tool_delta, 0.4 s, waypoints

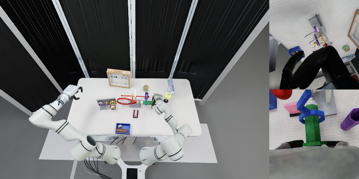R 156 1159 644, -56 82 -9, 16 21 97, 48, tips -19 91 117, -33 131 136, -29 87 77, -41 86 60, -60 81 54. L -435 974 614, 51 86 6, 29 -24 93, 46, tips 19 90 118, 42 127 140, 36 84 80, 49 85 63, 64 81 53. Camera 1255, 0 83 56, 100 1 0

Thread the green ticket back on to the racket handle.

R508499507494500496452t500500501 L500500500500500500504t500501499i500500500l500500500
